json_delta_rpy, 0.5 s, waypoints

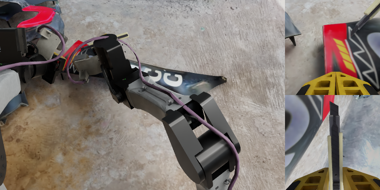R 509 42 113, 86 21 -47, 37 38 85, 15. L 473 169 83, 58 -47 -66, -59 -81 5, 0. Camera 4 11 856, 42 -9 -91, -4 -100 8

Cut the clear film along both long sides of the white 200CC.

{"right": {"position": {"x": -2.2, "y": -5.0, "z": -0.1}, "rotation": {"roll": 0.8, "pitch": -0.3, "yaw": -0.3}, "grip": 0.00}, "left": {"position": {"x": -14.1, "y": 4.0, "z": -26.5}, "rotation": {"roll": 2.0, "pitch": 5.7, "yaw": 1.6}}}
